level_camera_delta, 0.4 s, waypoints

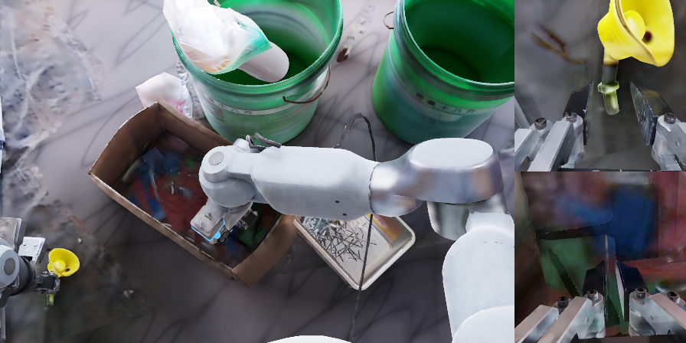R -45 1160 277, 0 100 0, -80 0 60, 10. L -417 1158 139, 0 100 0, 100 0 -5, 32. Camera 1188, 0 95 32, 100 0 0

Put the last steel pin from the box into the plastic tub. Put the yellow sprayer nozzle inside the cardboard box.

R501504499500500500501 L500513501500500500499
